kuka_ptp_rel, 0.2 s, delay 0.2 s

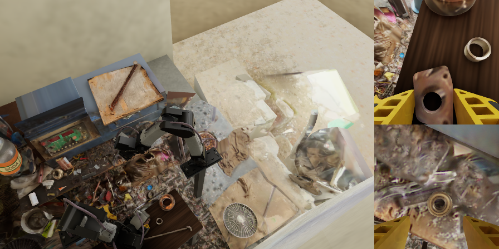R joints 57 103 49 -7 21 25, 254 -18 47, 54 20 -82, 43 -90 7, 58. L joints -136 108 18 18 -35 -61, -98 80 -40, 22 -59 -78, -94 -35 1, 41. Camera -398 6 1256, 44 -26 -86, -50 -86 0

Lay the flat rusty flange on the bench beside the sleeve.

R: GRIP(58.2)
L: PTP_REL {A1 -0.08, A2 -0.01, A3 0.00, A4 -0.04, A5 -0.01, A6 -0.06}
L: GRIP(0.0)
